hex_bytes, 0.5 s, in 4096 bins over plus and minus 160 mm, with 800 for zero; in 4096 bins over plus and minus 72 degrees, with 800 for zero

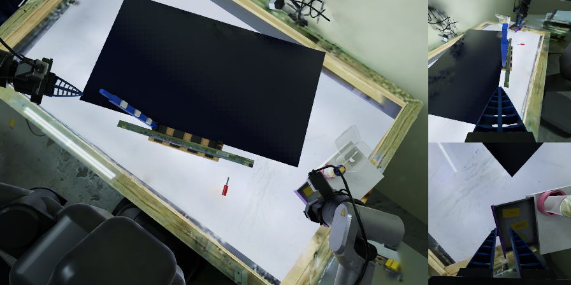R 348 867 -10, -1 99 16, 88 -7 47, 28. L -358 741 294, 84 53 -12, -14 -1 -99, 0. Camera 927, 4 98 20, 100 -4 0

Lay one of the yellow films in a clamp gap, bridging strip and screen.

87C8A982B854781488B7B800800800800800800FFF
